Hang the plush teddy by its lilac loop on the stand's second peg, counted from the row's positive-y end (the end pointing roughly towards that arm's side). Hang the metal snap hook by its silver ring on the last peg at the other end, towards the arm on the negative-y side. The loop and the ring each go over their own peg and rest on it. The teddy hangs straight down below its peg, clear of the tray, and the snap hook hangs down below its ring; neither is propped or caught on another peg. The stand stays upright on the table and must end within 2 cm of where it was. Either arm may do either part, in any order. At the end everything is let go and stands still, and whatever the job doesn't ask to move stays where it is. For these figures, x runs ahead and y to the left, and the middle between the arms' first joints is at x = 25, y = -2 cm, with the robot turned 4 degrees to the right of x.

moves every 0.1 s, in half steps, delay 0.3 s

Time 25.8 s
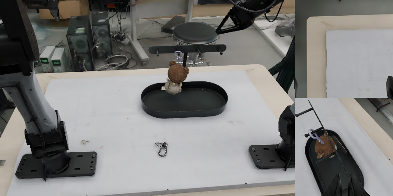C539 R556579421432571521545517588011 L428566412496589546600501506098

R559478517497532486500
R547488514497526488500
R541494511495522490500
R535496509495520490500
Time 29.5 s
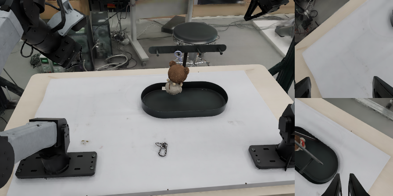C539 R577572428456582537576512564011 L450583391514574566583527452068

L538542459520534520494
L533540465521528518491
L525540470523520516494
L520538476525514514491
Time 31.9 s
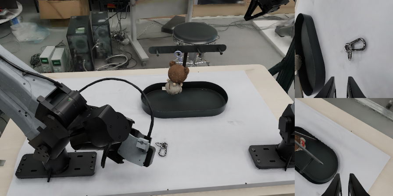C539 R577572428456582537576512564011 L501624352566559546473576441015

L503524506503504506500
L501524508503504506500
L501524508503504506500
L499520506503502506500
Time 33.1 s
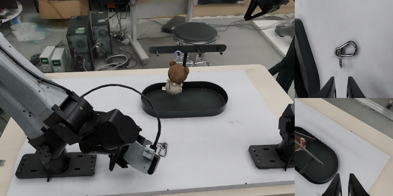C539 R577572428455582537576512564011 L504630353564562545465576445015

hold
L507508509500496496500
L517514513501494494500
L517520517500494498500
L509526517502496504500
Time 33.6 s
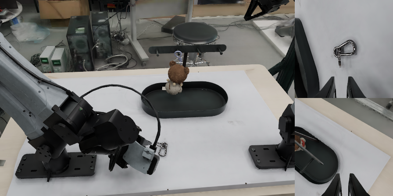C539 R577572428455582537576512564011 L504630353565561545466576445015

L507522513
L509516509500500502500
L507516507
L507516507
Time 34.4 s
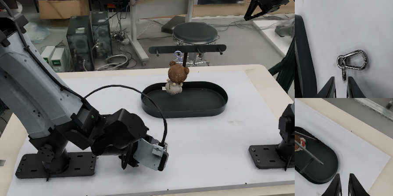C539 R577572428455582537576512564011 L509635358565559548473577443015

hold
hold
hold
hold
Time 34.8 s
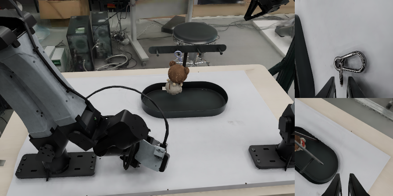C539 R577572428455582537576512564011 L509636358565559548471577443015

hold
hold
hold
hold
L502498500500500498485
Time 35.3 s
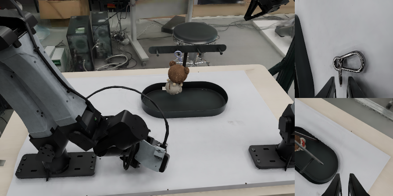C539 R577572428455582537576512564011 L509636358564560548471577443015

L502498500500500498485
hold
hold
hold
hold
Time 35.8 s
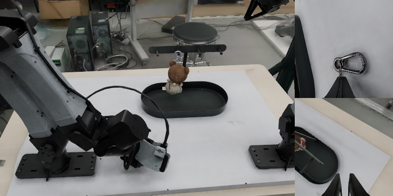C539 R577572428455582537576512564011 L510636358565559548472577443002

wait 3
L504480496498500500499
L507460491496500500499
L519430488483496493499
L537402485469492481499
L553390488456488470499
L552396496450486470499
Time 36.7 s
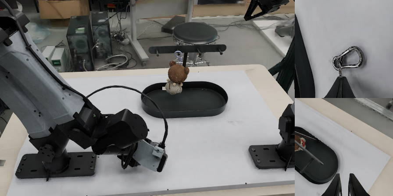C539 R577572428455582537576512564011 L507636359561563548467575444002

L539430495460492477499
L529456486473498482499
L519472484483502489499
L517474489489500491499
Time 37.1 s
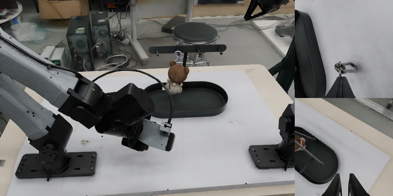C539 R577572428455582537576512564011 L511623359562566543476567430002

L517472493493500489499
L518470496493500489499
L514474497495500492499
L508482497497500494499
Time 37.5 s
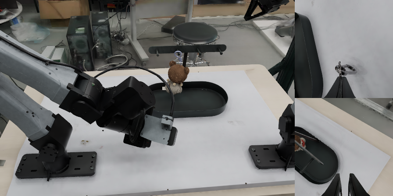C539 R577572428455582537576512564011 L512622358563568538477563426002

L502492498
hold
hold
hold
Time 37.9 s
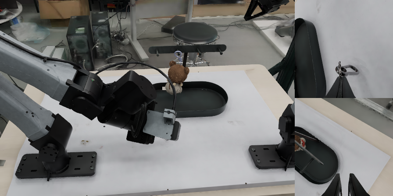C539 R577572428455582537576512564011 L514619357566566536480562424002

L523478518486496497499
L543456536473492492499
L561446543467492489499
L563458537467498491499
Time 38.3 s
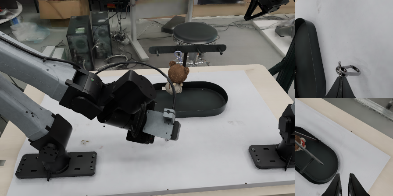C539 R577572428455581537576512564011 L514618358566566536481561423002

L560472529468502495499
L562474529468504495499
L564472531468504493499
L563472533470502494499
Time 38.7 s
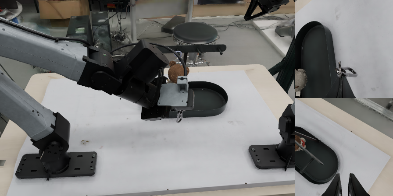C539 R577572428455581537576512564011 L523609367567567532491550414002

L561472533470502494499
L561472533468500493499
L563472535468500493499
L563472537468500493499
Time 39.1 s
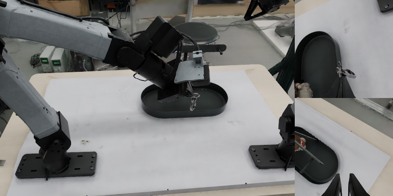C539 R577572428455581537576512564011 L533603375568569524495537407002

L563474537469500491499
L561476535469498491499
L559478537468498493499
L559480541466498493499
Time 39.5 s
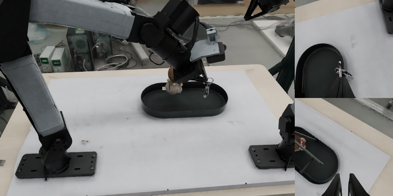C539 R577572428455581537576512564011 L543596384570569516499524403002

L549486534472500494499
L539498537474500494499
L529506537476500496499
L525512534478500496499
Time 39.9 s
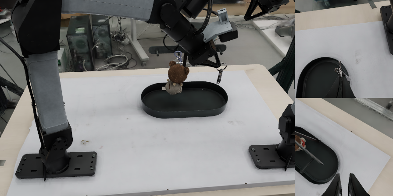C539 R577572428455581537576512564011 L553590392573568509503510401002

L516520529482502496499
L508522523486504499499
L504524520488504499499
L504522518490504499499
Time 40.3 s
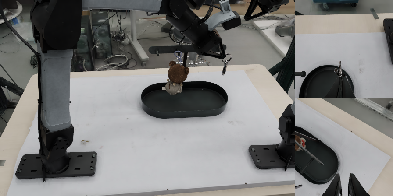C539 R577572428455581537576512564011 L557588399575566504506500400002

L505522510492504499499
L505520510494504501499
L505518510496504502499
L505518514
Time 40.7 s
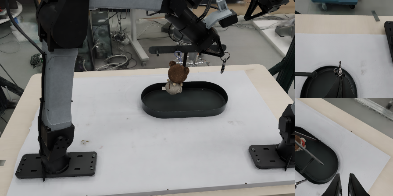C539 R577572428455581537576512564011 L557589403576565502507495400002

L505520516
L503522510
L504522504498506502499
L504522500498506502499
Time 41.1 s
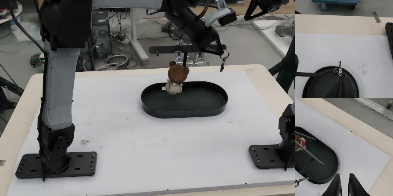C539 R577572428455581537576512564011 L557589405576565501508493401002

L506522499498506502499
L506522501498506502499
L504522500498506502499
L504518500
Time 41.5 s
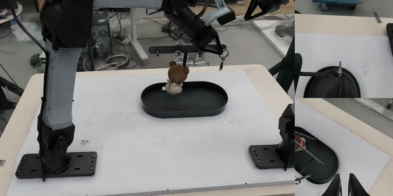C539 R577572428455581537576512564011 L556589406576565501508493401002

L502508500
hold
hold
hold
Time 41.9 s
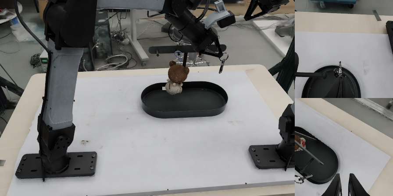C539 R577572428455581537576512564011 L557592406576566499506491401002

hold
L498500506
L495502512
L495502514
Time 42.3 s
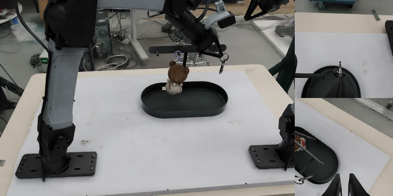C539 R577572428455581537576512564011 L557592406576565498505492400002

L495502514
L497500510
L499500508
L499500508
L499502508
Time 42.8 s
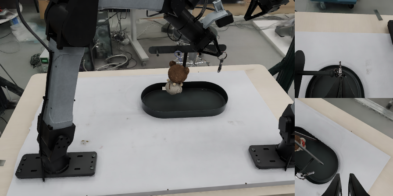C539 R577572428455581537576512564011 L556592409576565499506492401002

L497502508
L499502508
L499502508
L499502510
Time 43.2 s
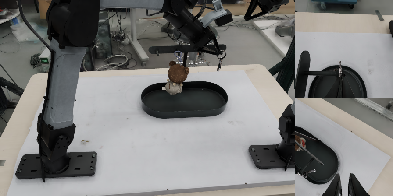C539 R577572428455581537576512564011 L556592410576565499505492400002

L497502510
L497502510
L499500510
L499502510
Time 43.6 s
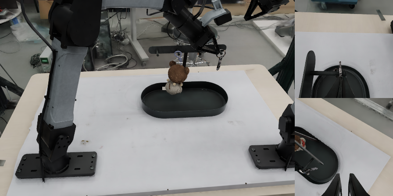C539 R577572428455581537576512564011 L556592412576565499505492400002

L499502506
hold
hold
hold
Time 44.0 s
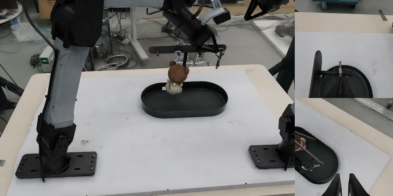C539 R577572428455581537576512564011 L556592414576565499505492400002

hold
L500504498
L500508498
L500512498
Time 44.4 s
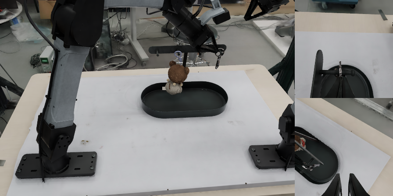C539 R577572428455581537576512564011 L556592414576565499505492400002

L500516498
L500516498500500502514
L498518496500500502509
L498518496498500504505
L496520496
L496520496
L496518496
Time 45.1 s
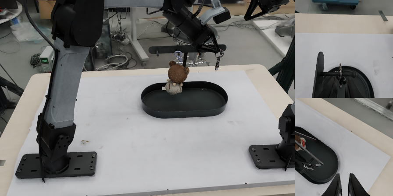C539 R577572428455581537576512564011 L556592415576564499505493400011

L496516496
L484506495
L470494494
L453466490
L437434489
